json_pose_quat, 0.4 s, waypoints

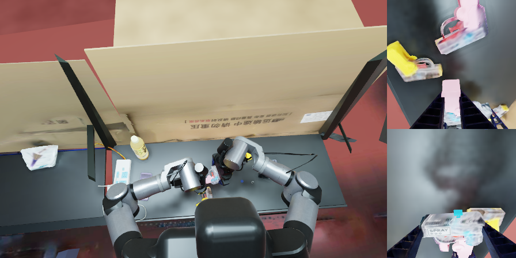R 340 -71 89, -4 16 -99, -97 -25 0, 83. L 307 -6 88, 7 -20 -98, 100 7 5, 22. Camera 66 51 1367, 37 -2 -93, -6 -100 0
{"right": {"position": [0.340, -0.071, 0.089], "rotation": [0.050, -0.787, 0.612, 0.063], "gripper": 0.083}, "left": {"position": [0.307, -0.006, 0.088], "rotation": [0.093, 0.678, 0.727, -0.049], "gripper": 0.022}}

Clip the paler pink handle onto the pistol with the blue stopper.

{"right": {"position": [0.360, -0.080, 0.051], "rotation": [0.048, -0.785, 0.615, 0.064], "gripper": 0.042}, "left": {"position": [0.328, -0.014, 0.050], "rotation": [0.090, 0.677, 0.728, -0.050], "gripper": 0.000}}
